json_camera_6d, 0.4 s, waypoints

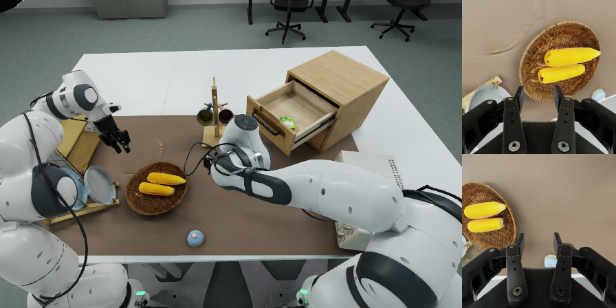R -62 83 901, -31 51 81, 88 48 3, 46. L -473 -16 991, 26 79 55, 93 -6 -36, 46. Camera 961, -2 -62 -79
{"right": {"position": [-0.062, 0.083, 0.901], "rotation": [0.366, -0.720, 0.590, 0.879, 0.475, 0.035], "gripper": 0.046}, "left": {"position": [-0.473, -0.016, 0.991], "rotation": [0.250, -0.608, 0.754, 0.933, -0.057, -0.355], "gripper": 0.046}}

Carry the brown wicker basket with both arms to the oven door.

{"right": {"position": [-0.192, 0.184, 0.953], "rotation": [0.516, -0.615, 0.596, 0.724, 0.685, 0.081], "gripper": 0.046}, "left": {"position": [-0.486, 0.032, 1.069], "rotation": [0.569, -0.549, 0.613, 0.748, 0.035, -0.663], "gripper": 0.046}}
